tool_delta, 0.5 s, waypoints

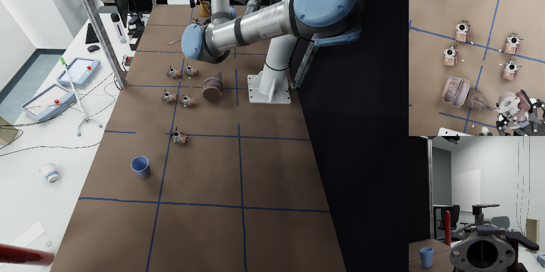R -62 668 1181, -74 0 -67, -67 0 74, 66. L -64 487 1112, 11 99 0, -19 2 98, 7. Camera 1017, -1 83 56, 100 1 0

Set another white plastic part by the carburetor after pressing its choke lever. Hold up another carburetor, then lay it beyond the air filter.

R488497511500497500460 L502497499500500499493
